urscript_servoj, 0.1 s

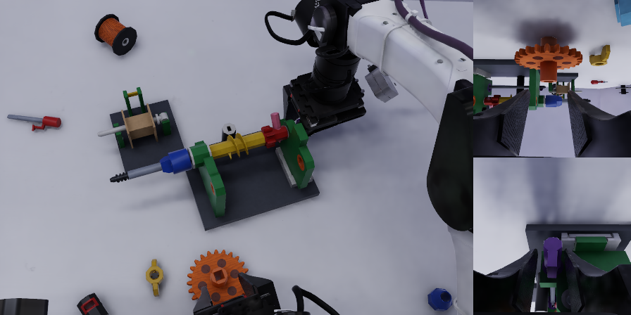R joints 20 131 109 -68 2 91, 409 -126 49, 2 -3 -100, -94 -33 0, 30. L joints -86 115 81 -66 -28 72, 139 -9 80, 47 18 -87, -35 94 1, 43. Camera 3 12 706, 47 -5 -88, -1 -100 5
servoj([0.3407, 2.2900, 1.9086, -1.1887, 0.0323, 1.5820]) # right
rq_move(168) # right
servoj([-1.4927, 2.0063, 1.4203, -1.1467, -0.4945, 1.2554]) # left
rq_move(130) # left

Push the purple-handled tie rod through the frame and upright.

servoj([0.3159, 2.2827, 1.9605, -1.2487, 0.0125, 1.5661]) # right
rq_move(166) # right
rq_move(129) # left
